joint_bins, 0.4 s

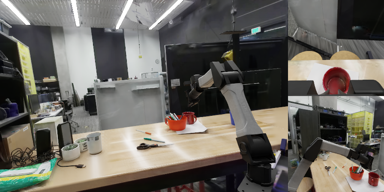R joints -39 121 101 -10 -6 -4, 473 -364 149, 73 -47 -49, -53 -85 2, 17. Camera -109 558 359, 76 -64 -11, -65 -76 -8

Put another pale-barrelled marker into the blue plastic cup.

141 138 152 97 125 125 62
